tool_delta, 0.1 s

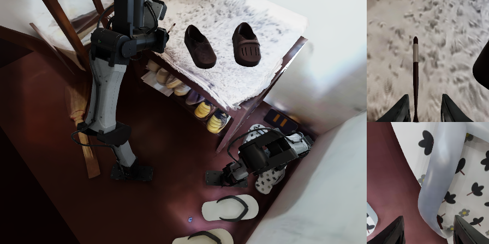R 426 821 208, -4 100 -8, 59 -4 -80, 45. L -65 373 533, 40 46 79, 90 -2 -44, 30. Camera 871, 2 88 47, 100 -2 0

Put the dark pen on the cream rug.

R509502485497505500501 L514495476504507501501
